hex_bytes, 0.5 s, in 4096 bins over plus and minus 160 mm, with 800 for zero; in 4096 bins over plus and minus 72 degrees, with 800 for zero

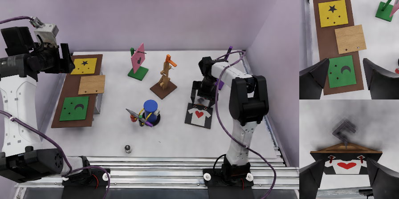R 249 795 484, -1 100 0, 97 1 -26, 77. L -342 489 483, 8 58 81, 100 -1 -9, 64. Camera 827, -2 84 54, 100 3 0

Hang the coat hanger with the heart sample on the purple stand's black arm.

7FE8007FC8037FC80324C800800800800800800444
